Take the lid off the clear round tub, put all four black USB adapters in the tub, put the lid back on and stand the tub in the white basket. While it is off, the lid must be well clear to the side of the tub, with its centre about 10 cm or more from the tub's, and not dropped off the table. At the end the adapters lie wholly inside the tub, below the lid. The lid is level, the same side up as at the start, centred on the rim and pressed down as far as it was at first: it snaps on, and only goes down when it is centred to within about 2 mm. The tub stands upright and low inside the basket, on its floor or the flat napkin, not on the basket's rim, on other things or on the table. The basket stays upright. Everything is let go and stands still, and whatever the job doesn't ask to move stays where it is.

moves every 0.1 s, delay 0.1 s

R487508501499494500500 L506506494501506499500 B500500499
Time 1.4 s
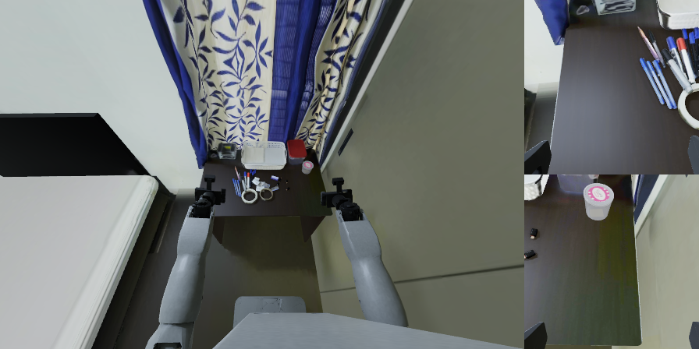C553 R583687359508561579599484502089e577656208 L435684360491560579599514500089e443656208 E500553

R472517502498488501500 L512512486501511497500
R472518502498488501500 L509515483500511498500
R476518503498489500500 L507519480499510498500
R473518505498487500500 L510516482500512497500
R475517505498487500500 L511516482500512497500
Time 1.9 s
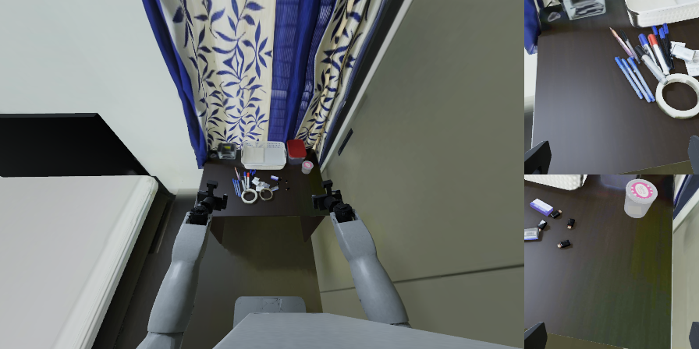C553 R569695360490563577596486523089e582655210 L441689356510558581598510481089e436654203 E500553

R474517505498487501500 L509517482500511498500
R473518505498487500500 L509518481500511498500
R474518505498488500500 L511516482500511498500
R473517505498488500500 L510516482500512498500
R472518505498487500500 L510516482500512497500
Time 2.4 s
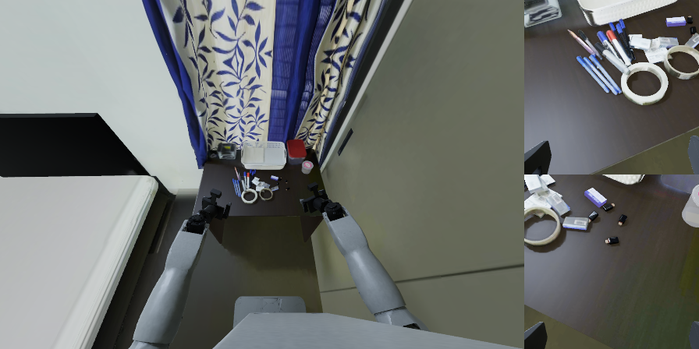C553 R554704361472566570589489545089e587654217 L448695348528556578592507462089e427652198 E500553

R474517505498487500500 L509516483500511497500
R474517506498487501500 L509517482500511498500
R473517506498487501500 L511517481500512498500
R475516506498488500500 L510515483500511497500
R472516506498488500500 L509515483500511497500
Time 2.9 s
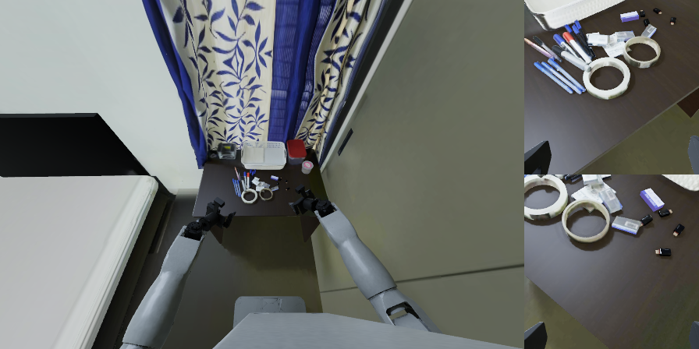C553 R539712362456568558575493565089e588652227 L454702341547553571582504443089e421650197 E500553

R471518506498487500500 L510515483501512497500
R473516507498488501500 L510514484501512498500
R472515508498488501500 L509514484500511498500
R469515507498487501500 L509512486501511498500
R470513506499488501500 L509511488501510498500
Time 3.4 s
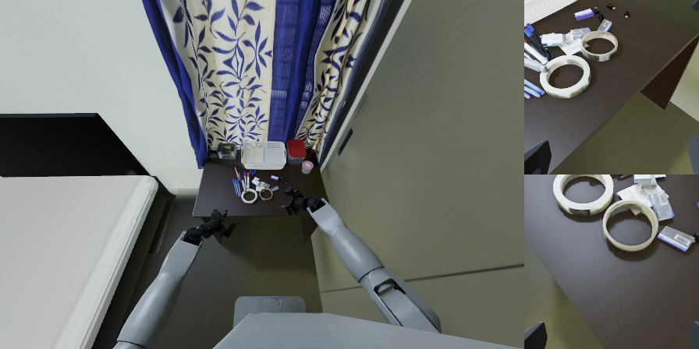C553 R526722363443570543558496581089e586650239 L460709333563549560569502427089e416648197 E500553

R480507506500493501500 L505507492500506498500
R484506504499495501500 L504506494500505498500
R484508501499494501500 L505505493501505498500
R485509502499494500500 L505506493500505499500
R485505502499495500500 L504505494500505499500
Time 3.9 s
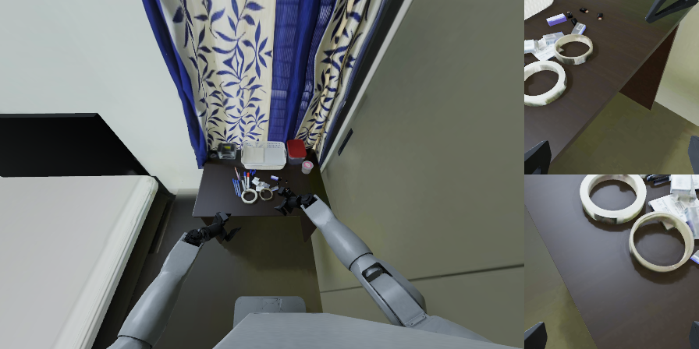C553 R518726364438570535548498588089e581648248 L463712329570547554561501421089e415648199 E500553

R487503502499496501500 L503504495500504499500
R490503502500497501500 L501502497
R491505501500497500500 L502502496500503499500
R490505500499497500500 L504503495500504499500
R489504500499497501500 L503504496500503499500
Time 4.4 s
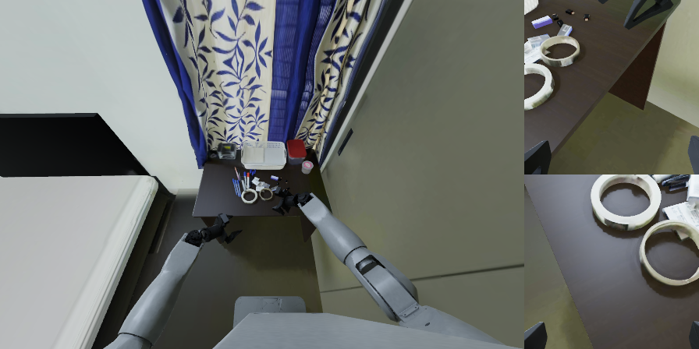C553 R515728365436570531543499590089e578647252 L465714327574546550556501417089e415648200 E500553

R491502501 L501501498
R494501500
R496501499
R497501499 L500501498
R497501499 L500500498
R497501499
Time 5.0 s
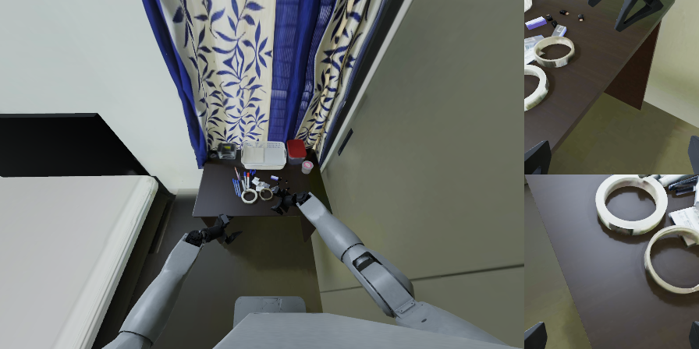C553 R513728365435570530542500591089e577646254 L465714327574545549555501416089e414648201 E500553

R497501499
hold
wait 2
B505502496
B510503492
B514505489
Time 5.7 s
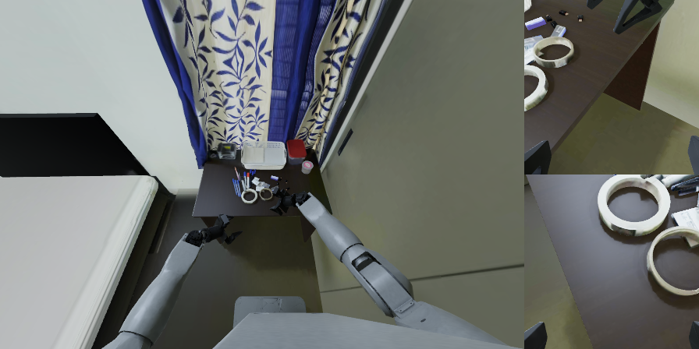C553 R513729366435570530542500591089e576646254 L465714327575545549554501416089e414648202 E500553

B518506487
B519506487
B519506487
B519506487
B519506487
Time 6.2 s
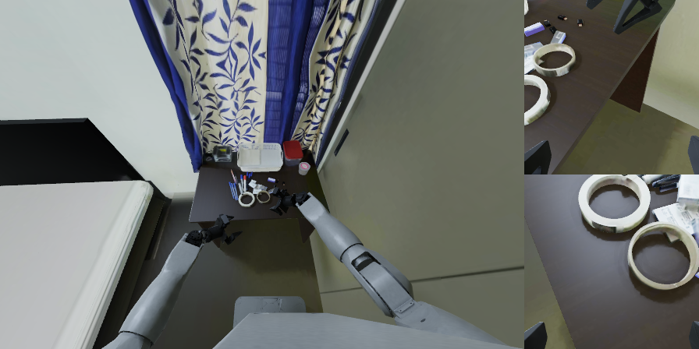C554 R516728364435570531543500590089e578645251 L468713326575545548553500415089e415647200 E500553

B519507487
B519507487
B518507487
B518507487
B518506487
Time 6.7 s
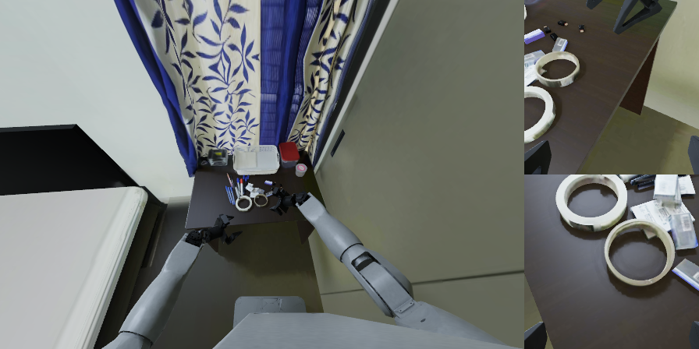C554 R516727366435570530542500591089e580644255 L469712329575545548554500416089e417646203 E500553

B519506487
B519506487
B519506487
B519507487
B519507487
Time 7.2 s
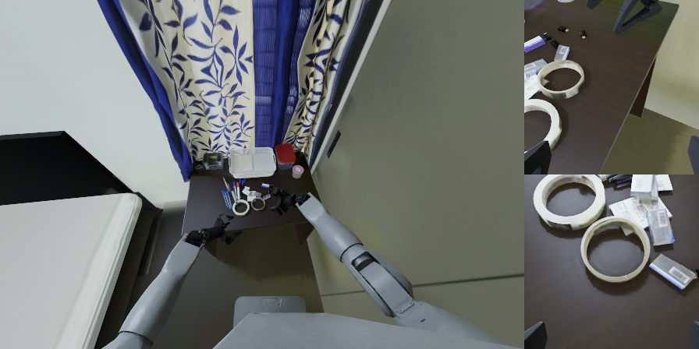C553 R520728366436570531544500590089e582645253 L472713329576545547553500415089e419647203 E500553

B519507487
B519507487
B519506487
B518506487
B518506487
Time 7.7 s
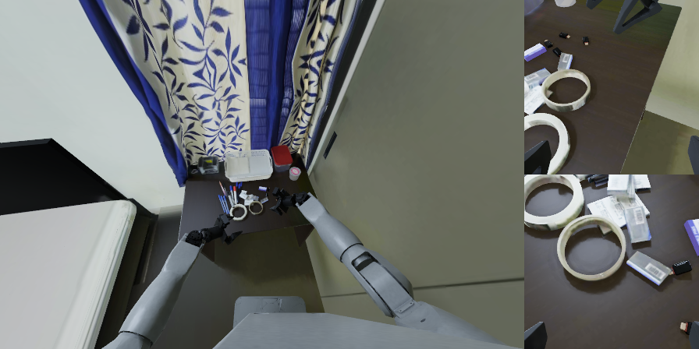C553 R518727373435570531543500590089e580644261 L470712336575545548553500415089e418645210 E500553

B518507487
B518507487
B519507487
B519507487
B519506487
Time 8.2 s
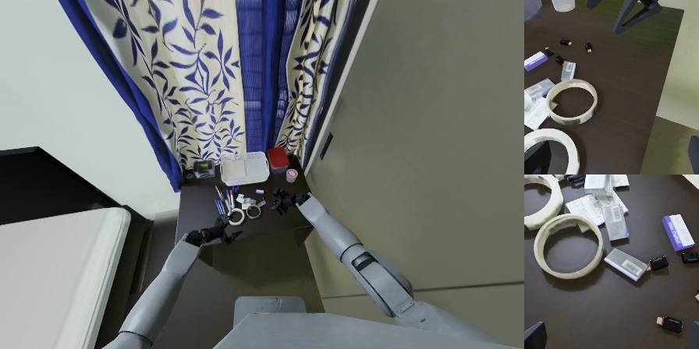C552 R519723369436570531544500590089e581640256 L471708332576545547553500415089e418641206 E500553

B519506487
B519506487
B518507487
B518507487
B518507487
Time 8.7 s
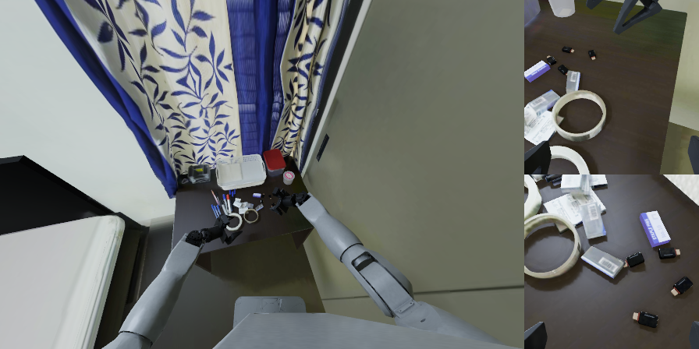C554 R516725366435570530542500591089e579642254 L469710328575545548554500416089e417644202 E500553

B519507487
B519506487
B519506487
B519506487
B518507487
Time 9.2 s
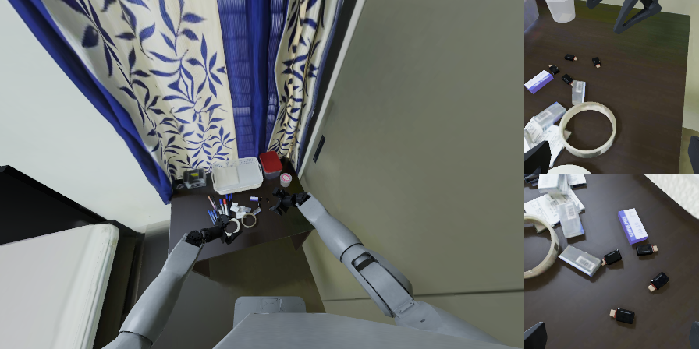C553 R518723367435570531543500590089e580640255 L470708329575545548554500416089e418641203 E500553

B518507487
B518507487
B519507487
B519507487
B519507487
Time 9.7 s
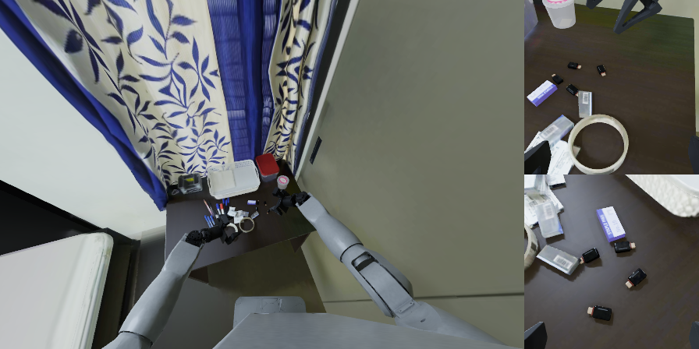C553 R514724368435570530542500591089e577641257 L466709330575545548554500416089e415643204 E500553

B519506487
B518506487
B518506487
B518506487
B519506487
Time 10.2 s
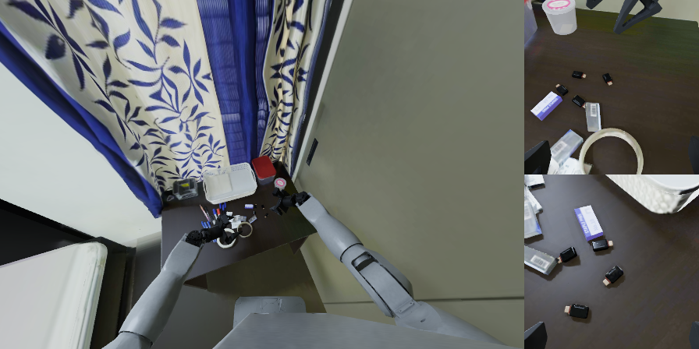C553 R519728364435570530542500591089e582646253 L472714326575545548554500416089e420647201 E500553

B519506487
B519506487
B519506487
B519506487
B519506487
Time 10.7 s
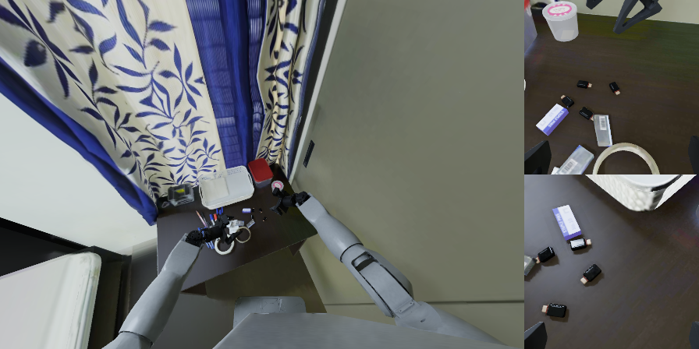C552 R518728372435570531543500590089e580646260 L471714335575545548553500415089e418647209 E500553

B519506487
B519505488
B519505487
B519505487
B519505487
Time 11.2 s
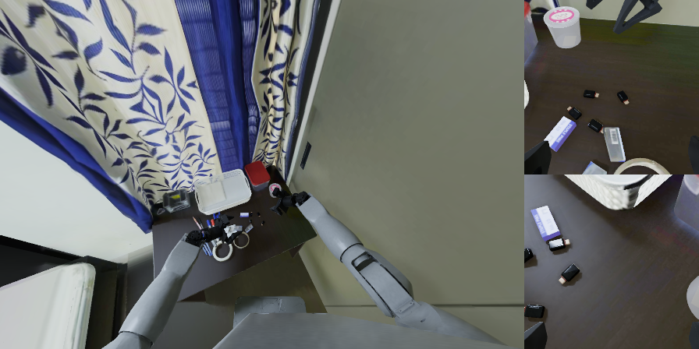C552 R521722366435570530543500591089e584639254 L473707328575545548554500416089e421641202 E500553

B519505487
B519505487
B519505487
B519505487
B519505487
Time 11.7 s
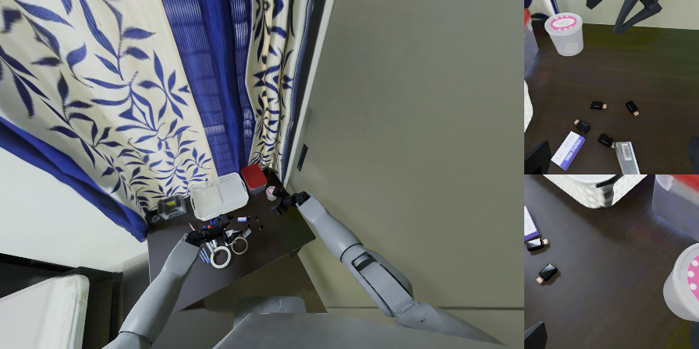C553 R521725368435570531543500590089e584642256 L474710330575545548553500415089e421644204 E500553

B519505487
B519505487
B519505487
B519505487
B519505487
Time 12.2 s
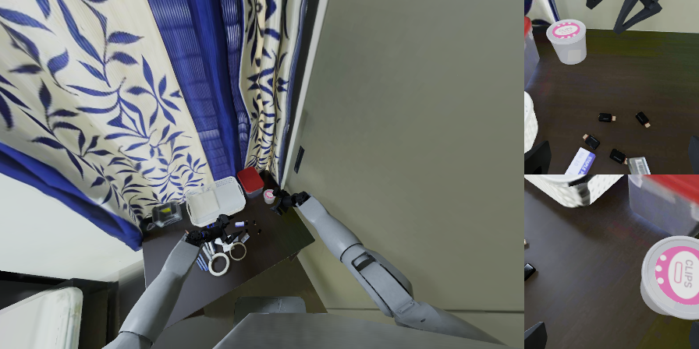C553 R521726368435570531543500590089e584643255 L474711330575545548553500415089e421645204 E500553

B519505487
B519505487
B519505487
B519505487
B519505487
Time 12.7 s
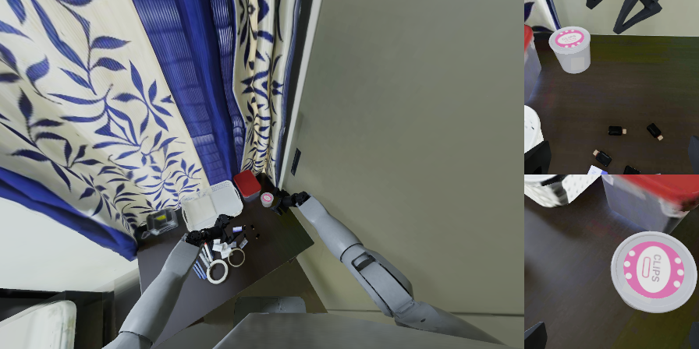C553 R516725366435570531543500590089e579643253 L469711328575545548553500415089e416644202 E500553

B519505487
B519505487
B514504491
B510502495
B505501498
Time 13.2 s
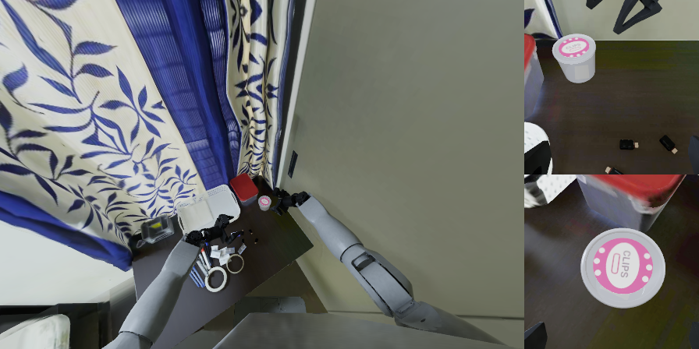C553 R516726370435570530542500591089e579643258 L468711332575545549554500416089e417645205 E500553

hold
hold
hold
R491510505
R482520509
R477519510500499499500
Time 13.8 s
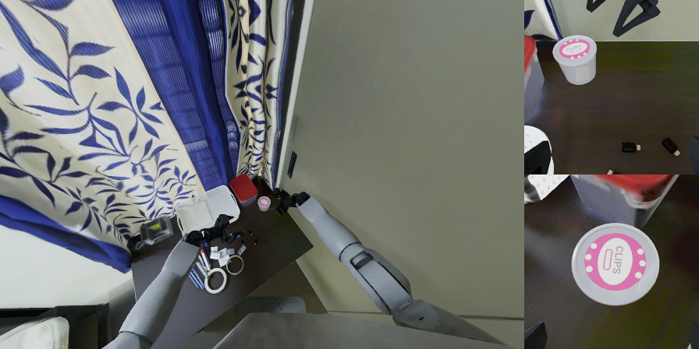C553 R515731370436571530542500591089e575642261 L468711331575545549555500416089e417645204 E500553

R473510510
R478505512
R483505510
R488504507
R490503505
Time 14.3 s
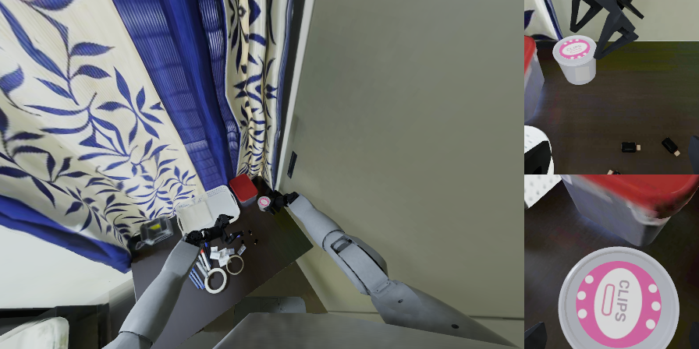C553 R505736374435570529541500591089e563637270 L468711331575545549555500416089e417645204 E500553

R491502504
R490501504
R490500505
R490500505
R490499505
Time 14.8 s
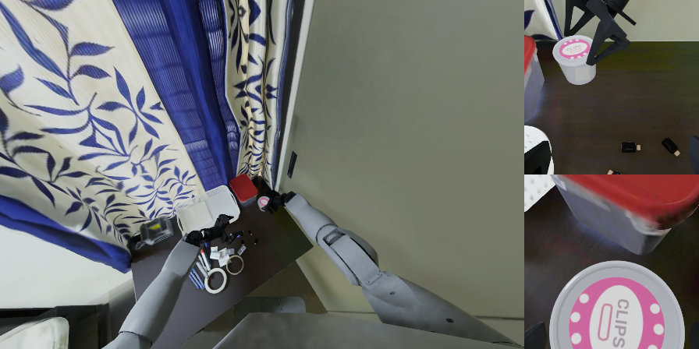C553 R502737376435570529541500591089e558634274 L468711331575545549555500416089e417645204 E500553

R492499504
R494499502500500500494
R497499501500500500494
R499500500500500500488
R500500500500500500488
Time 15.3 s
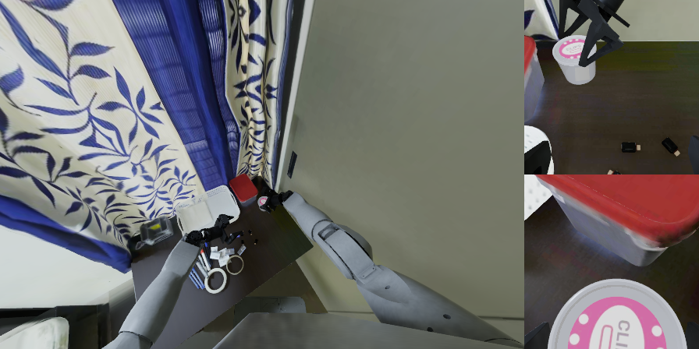C553 R500737377435570529541500591083e554631277 L468711331575545549555500416089e417645204 E500553

R500501500500500500488
R500500500500500500494
R500500500500500500494
R500501499500500500494
R500500500500500500504
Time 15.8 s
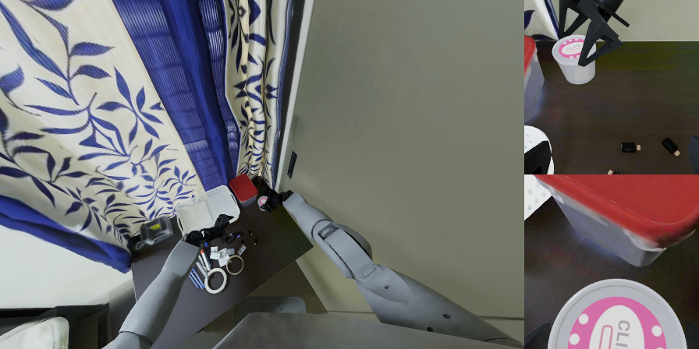C553 R500737377435570529541500591083e556632276 L468711331575545549555500416089e418645205 E500553

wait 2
R503489490500497500500 L508507499500504500500
R507479480500495500500 L515513498500507499500
R511476472500494501500e553534452 L517515499500508499500
R521488460499493499500e552530452 L517512502501508498500
R524496453499492499500e548524455 L518512502501508499500
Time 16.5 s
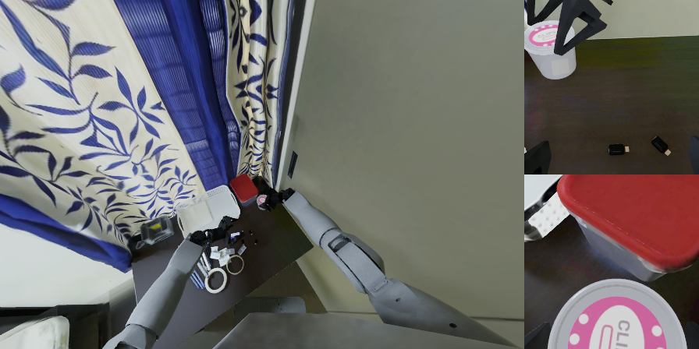C553 R500728371433569526535499594083e566639267 L474717329580544541545499411089e419646209 E500553

R522500453500492499500e542518460 L519514501501508499500
R515503468499495500500 L514509501501506499500
R512502472499495500500 L514510501501506499500
R511500470500494500500 L516512500501508499500
R512499465501492500500 L518514501500508499500
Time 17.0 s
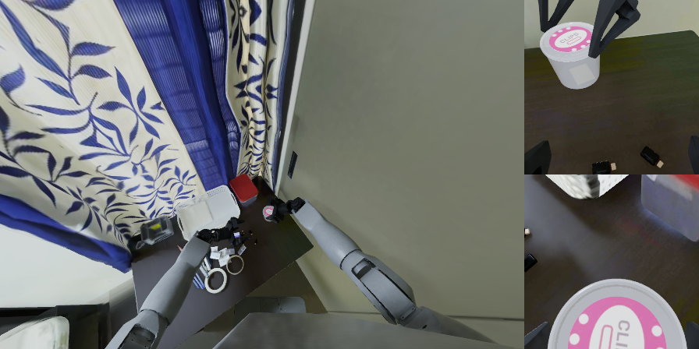C553 R507727354431570518524499597083e582645252 L481724328585542530534500406089e423647217 E500553

R513504471499495500500 L515508503500506498500
R516507469499495499500 L515508502501506498500
R514504467500494500500 L516512500501507499500
R513501463500492500500 L519515500501508499500
R512504472499495500500 L516509502501506499500
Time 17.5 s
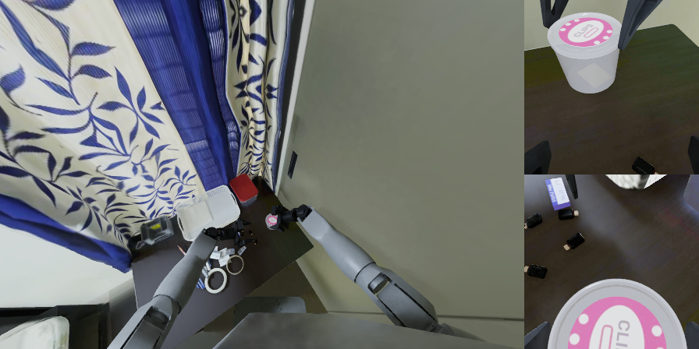C553 R513728339429570511514499599083e591647243 L488730327589540520522499402089e429648226 E500553

R511507476499496500500 L518509503500507499500
R509508479499496500500 L518512500501509498500
R507506481500496500500 L517513502501508499500
R505505486 L515506503501505499500
R505507489499498500500 L512505502500504499500
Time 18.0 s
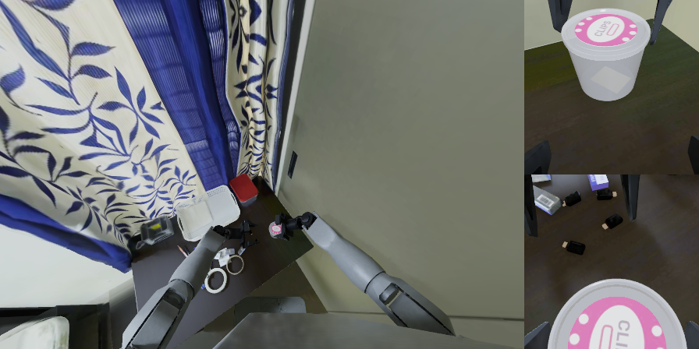C553 R517731330429570506508499600083e596647238 L496736326592538509510500400089e436649236 E500553

R503508492 L510506501500504499500
R502508494500498500500 L508507501500504500500
R502507495 L509505501501504499500
R501506496 L509503501501503499500
R501506497 L508504501500503500500
